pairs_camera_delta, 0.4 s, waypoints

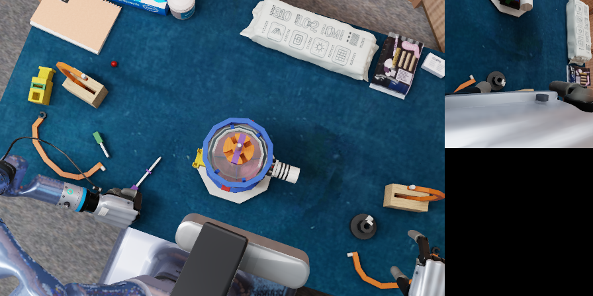R 373 218 1058, -35 -41 84, 29 -90 -32, 74, tips -23 61 137, -29 151 136, -29 84 76, -47 87 73, -63 88 64. L -249 131 1345, 0 -17 99, 80 60 11, 32, tips 33 81 134, 38 132 132, 36 85 76, 53 87 71, 71 91 66. Camera 1363, 0 -17 -99

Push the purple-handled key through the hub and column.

R: position x=+0 y=+0 z=+0 rotation rx=+0.0 ry=-0.1 rz=+0.0 grip=+7 thumb thumb_x=+0 thumb_y=+0 thumb_z=+0 index index_x=+0 index_y=+0 index_z=+0 | L: position x=+0 y=+1 z=+0 rotation rx=-0.5 ry=-0.1 rz=+0.0 grip=-32 thumb thumb_x=-1 thumb_y=+8 thumb_z=-3 index index_x=-1 index_y=-8 index_z=-3
